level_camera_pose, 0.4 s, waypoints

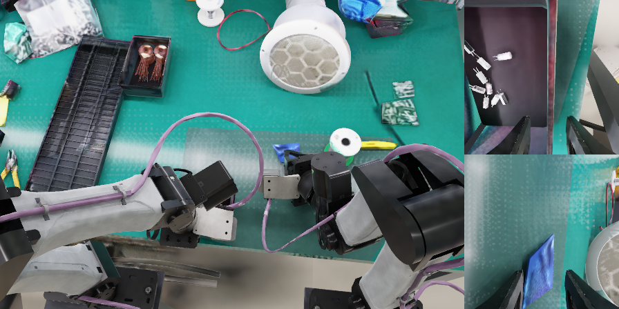R 121 815 349, -34 56 76, -5 -81 58, 31. L -89 800 210, 0 99 13, -9 13 -99, 27. Camera 840, 0 91 41, 100 0 0
R530704337466556576495419558031 L478700303500599513491513401027

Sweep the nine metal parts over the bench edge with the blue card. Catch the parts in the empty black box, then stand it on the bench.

R532693332466555576495418557031 L478686301500599513490513401028
